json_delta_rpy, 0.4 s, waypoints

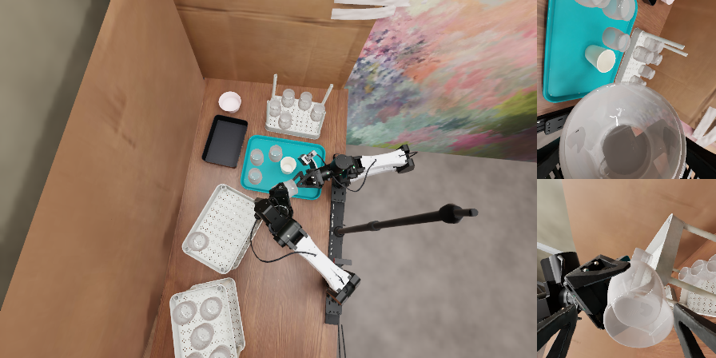R 237 -139 328, 86 49 13, 28 -25 -93, 82. L 282 -103 321, -5 -79 -61, 32 -59 74, 70. Camera 314 125 1310, 3 -27 -96, -99 -11 0

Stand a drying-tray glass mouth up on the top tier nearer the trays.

{"right": {"position": {"x": -16.3, "y": -34.8, "z": -7.5}, "rotation": {"roll": -4.9, "pitch": 4.9, "yaw": -4.5}}, "left": {"position": {"x": 18.9, "y": 25.2, "z": 14.3}, "rotation": {"roll": 3.3, "pitch": -12.8, "yaw": -1.7}, "grip": 0.57}}
